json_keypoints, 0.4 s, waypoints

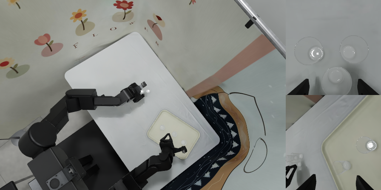R 493 -155 136, 58 43 -69, -20 -75 -64, 48. L 530 178 42, 54 0 -84, -2 -100 -1, 59. Camera 389 -47 1421, 10 14 -99, 81 -59 0
{"right": {"points": [423.4, -206.5, 218.3, 500.2, -129.3, 157.5, 486.7, -180.3, 114.0]}, "left": {"points": [464.5, 178.6, 142.7, 528.8, 138.8, 41.5, 530.6, 217.5, 42.4]}}

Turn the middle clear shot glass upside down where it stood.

{"right": {"points": [423.4, -206.5, 218.3, 500.4, -128.6, 158.0, 486.5, -181.0, 113.4]}, "left": {"points": [470.1, 175.4, 141.0, 534.2, 136.9, 40.0, 535.8, 211.3, 40.1]}}
